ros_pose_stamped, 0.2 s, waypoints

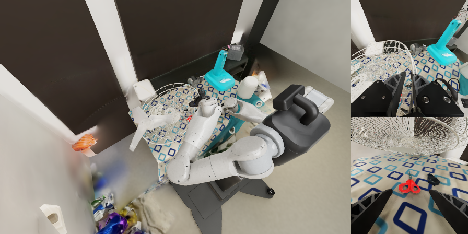R 420 41 27, 50 74 -44, 83 -56 0, 82. L 434 44 221, 67 -43 -61, -44 -89 13, 11. Camera 15 542 996, 43 -33 -84, -61 -79 0
right_pose: {position: {x: 0.4198, y: 0.0413, z: 0.0272}, orientation: {x: -0.751, y: -0.398, z: -0.465, w: 0.248}}
right_gripper: {position: 0.0818}
left_pose: {position: {x: 0.4343, y: 0.0438, z: 0.2209}, orientation: {x: 0.880, y: -0.178, z: 0.410, w: 0.160}}
left_gripper: {position: 0.0107}

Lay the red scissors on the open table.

right_pose: {position: {x: 0.4240, y: 0.0481, z: 0.0250}, orientation: {x: -0.751, y: -0.398, z: -0.466, w: 0.249}}
right_gripper: {position: 0.0822}
left_pose: {position: {x: 0.4342, y: 0.0437, z: 0.2210}, orientation: {x: 0.880, y: -0.179, z: 0.410, w: 0.161}}
left_gripper: {position: 0.0000}
